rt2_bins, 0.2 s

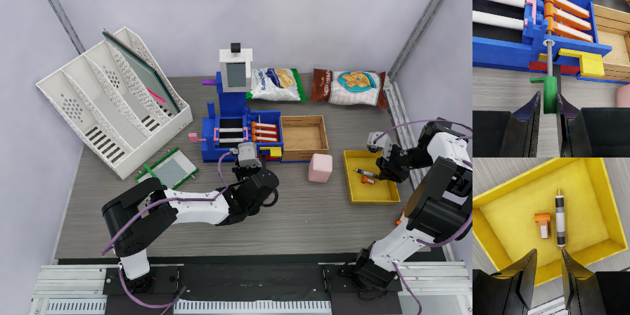R 295 -407 78, 27 46 -85, 90 -43 5, 26. L 307 -21 109, 94 -9 -34, 0 -96 27, 15. Camera -140 21 964, 49 2 -87, -1 -100 -2

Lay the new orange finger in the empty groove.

0 108 117 127 121 133 78 161 128 128 128 128 128 128 255
